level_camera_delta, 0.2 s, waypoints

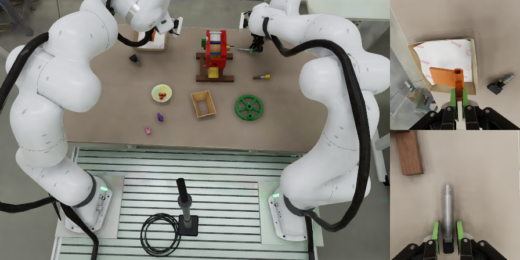R 272 1061 838, -22 98 4, 14 -1 99, 27. L -188 976 846, -25 94 24, -10 22 -97, 12. Camera 1076, 1 92 38, 100 -1 0

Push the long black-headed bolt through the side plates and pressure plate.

R500500500499500500473 L500500500500500500488
